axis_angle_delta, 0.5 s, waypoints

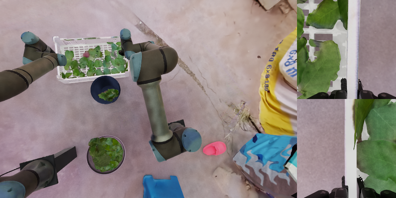R 733 -229 109, -1 0 -100, 7 100 0, 14. L 772 333 113, 0 0 -100, 7 100 0, 14. Camera 197 -120 1195, 9 -20 -98, -23 -96 17

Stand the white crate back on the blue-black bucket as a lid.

right position: -1.6 -0.3 16.8; rotation: -0.49 0.85 -0.19 0.1; gripper: 0.0
left position: -1.6 -0.2 16.7; gripper: 0.0
